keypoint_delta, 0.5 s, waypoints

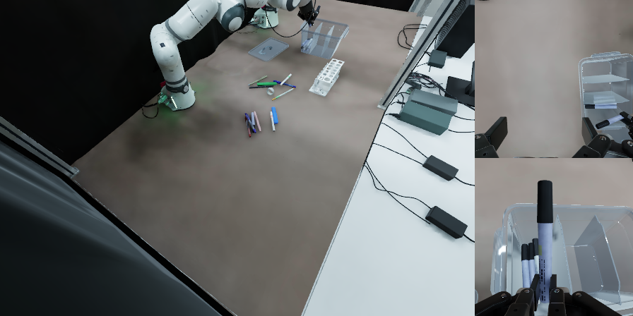R 426 674 1457, 46 84 28, 76 -21 -62, 15. L 670 384 1560, 3 100 6, -61 7 -79, 88. Camera 862, -5 83 55, 100 6 0

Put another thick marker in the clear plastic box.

R496500500510497491488504510
